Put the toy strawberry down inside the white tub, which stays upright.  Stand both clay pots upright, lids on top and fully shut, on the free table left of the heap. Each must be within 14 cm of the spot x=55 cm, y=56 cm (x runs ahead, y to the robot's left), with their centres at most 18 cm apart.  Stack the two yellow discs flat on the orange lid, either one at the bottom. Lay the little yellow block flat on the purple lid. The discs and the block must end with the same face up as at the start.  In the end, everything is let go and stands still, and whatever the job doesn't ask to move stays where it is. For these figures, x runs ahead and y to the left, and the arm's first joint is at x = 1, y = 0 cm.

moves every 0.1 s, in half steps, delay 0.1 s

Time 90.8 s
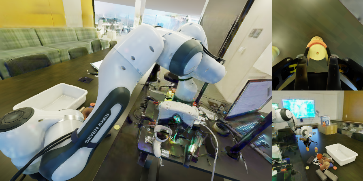C531 R438642294500600500464500593038e526515345

hold
hold
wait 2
R499500498499500498520
R500500500499500498520
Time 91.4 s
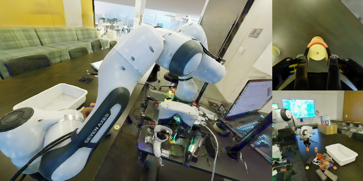C531 R438642294500600500464500593038e526515345

R500500500497500500520
R500500500498500501514
R500500500498500501505
hold
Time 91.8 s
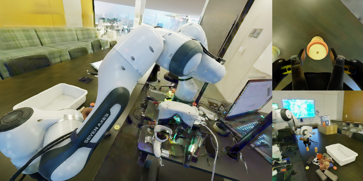C531 R438642294500600500464500593058e526515345

hold
R501482502
R503464503
R517454527
R533450550499502498500
R552458576
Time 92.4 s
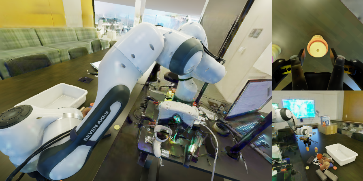C531 R438639295500600499465500594058e527512346

R563468593500502500500
R573476598
R578484599500500500500
R581486599497502500500
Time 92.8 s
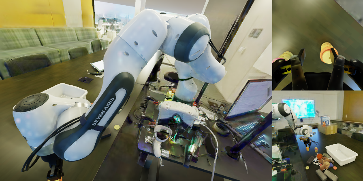C531 R443638306500600500467500594058e528504349

R566486578
R562484573
R561486571497500500500
R562488573496502501500
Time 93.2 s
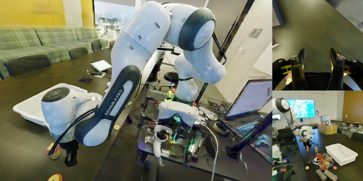C531 R450639317500600501468499595058e531497353

R563490577
R564490582496504501500
R564490582
R564488582496504501500
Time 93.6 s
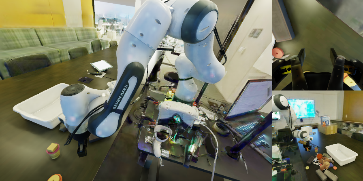C531 R457640328500600501471499596058e532492356

R565488579
R563488577497502503500
R563490577497502503500
R564490575496504501500
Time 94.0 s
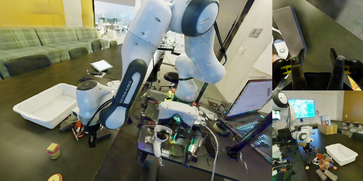C531 R463642339500600501473499596058e533488360

R562490576
R561490574496504501500
R559490576
R560492573497504503500
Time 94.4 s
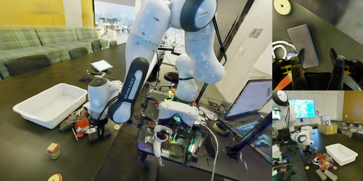C531 R471644350501600501476499597058e533485364

R560492573
R560492573495502504500e508470553
R558494574495502504500e506472555
R557494572497504503500
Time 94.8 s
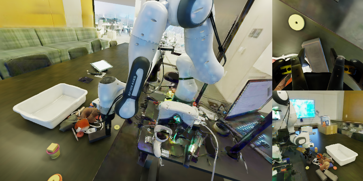C531 R478646361501600501478500598058e533484369

R551492569
R543490553
R537490542
R531490534
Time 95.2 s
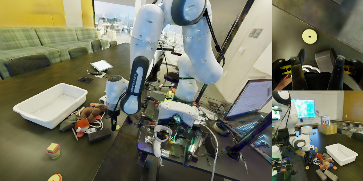C531 R484648370502600500481500598058e531483375

R528490531
R523490528
R520490525
R515494519
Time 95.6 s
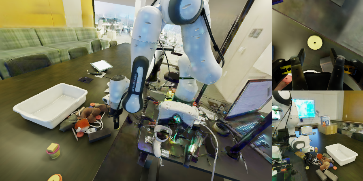C531 R486649374501600500481500598058e530483377

R513498513
R510504510
R510508510
R508508509
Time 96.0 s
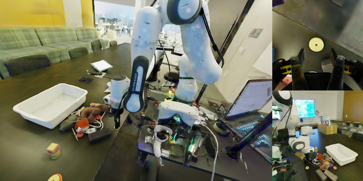C531 R487650375501600500481501598058e530483379

R506504511
R505502509
R502498509
R502498509
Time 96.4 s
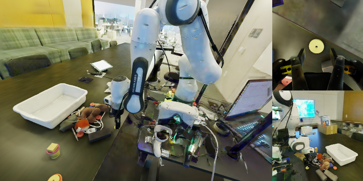C531 R488651375501600500481501598058e529484379

R502498509
R505498509
R505498506
R505498503
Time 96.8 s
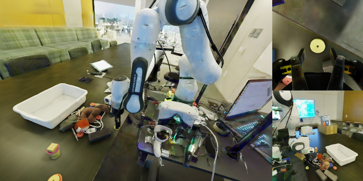C531 R488651376500600499480501598058e529484379

R503498500
hold
hold
hold
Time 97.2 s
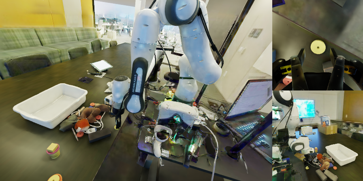C531 R488651376500600500480500598058e529484379

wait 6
R500508500
R499516498
R499518498
R500524500
R500530500
R498534501
R497532500
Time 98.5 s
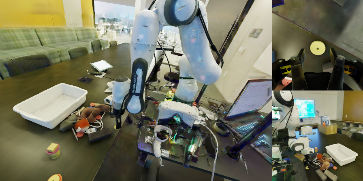C531 R489652376500600500480500598058e528485380

R494532499
R490532498
R490530498
R489526499
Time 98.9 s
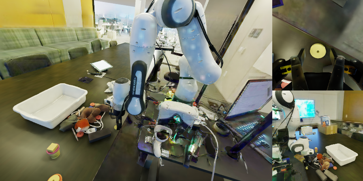C531 R490654376500600500480500598058e526487380

R490522498
R490520498
R490518498
R490518498
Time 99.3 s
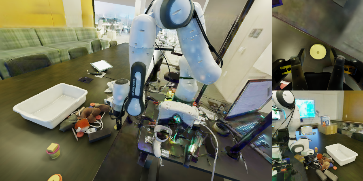C531 R489655376500600500480500598058e525488380

R492516499
R494512499
R497506500
hold
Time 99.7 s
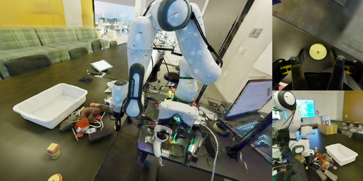C531 R488657376500600500480500598058e524490380

hold
hold
hold
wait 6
R501496502500502500460
